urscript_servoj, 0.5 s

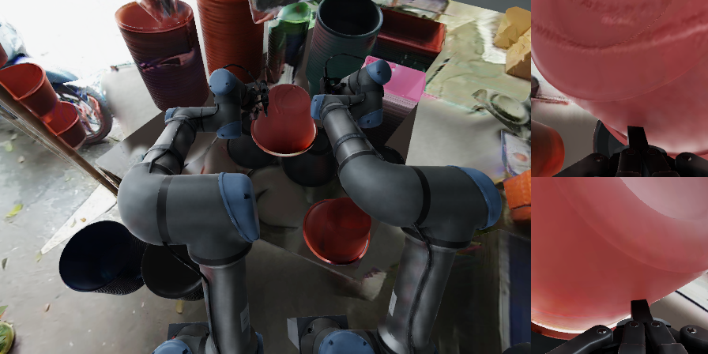R joints -93 -134 -68 -45 118 -98, 847 -254 349, 38 45 -81, 89 7 46, 0. L joints -89 -130 -77 -35 68 85, 830 -23 349, 45 -37 -81, -89 -8 -45, 0. Camera 126 -4 1070, 47 -4 -88, -4 -100 2
servoj([-1.6194, -2.3400, -1.1793, -0.7783, 2.0565, -1.7136]) # right
rq_move(255) # right
servoj([-1.5609, -2.2647, -1.3368, -0.6125, 1.1797, 1.4836]) # left
rq_move(255) # left

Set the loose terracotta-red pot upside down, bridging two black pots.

servoj([-1.6216, -2.3526, -1.1805, -0.7686, 2.0642, -1.7186]) # right
servoj([-1.5614, -2.2738, -1.3417, -0.5982, 1.1727, 1.4888]) # left
rq_move(254) # left
